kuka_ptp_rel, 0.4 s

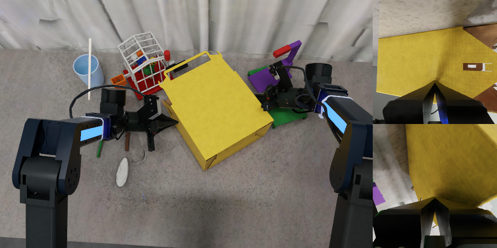R joints -7 150 109 -23 -52 -24, 553 -184 98, 34 76 -56, -59 63 50, 0. L joints -5 145 86 5 64 54, 470 52 93, 14 -92 -36, 99 16 -2, 0. Camera 138 -3 873, 39 2 -92, 2 -100 -2

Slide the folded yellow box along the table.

R: PTP_REL {A1 -3.84, A2 -7.52, A3 -14.98, A4 2.25, A5 -1.57, A6 -6.22}
R: GRIP(0.5)
L: PTP_REL {A1 -4.45, A2 -6.09, A3 -17.41, A4 19.38, A5 -3.87, A6 -9.02}
